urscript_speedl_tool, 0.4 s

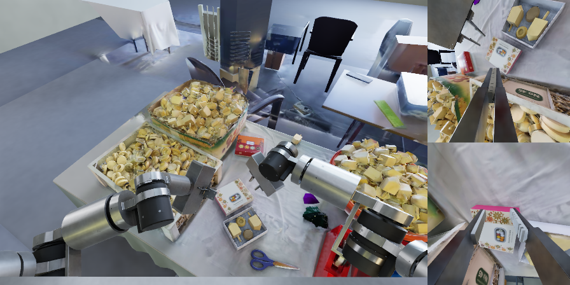R 161 737 427, -16 97 19, 49 25 -84, 33. L -6 619 338, 47 80 37, -41 57 -71, 0. Base. Camera 812, 0 75 67, 100 1 0

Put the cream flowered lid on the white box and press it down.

speedl(in_tool([-0.010, -0.006, -0.001, 0.00, -0.01, -0.02]), a=5) # right
rq_move(148) # right
speedl(in_tool([0.000, 0.000, 0.000, 0.00, 0.00, 0.00]), a=5) # left
rq_move(255) # left
set_base([0.012, -0.019, -0.040])
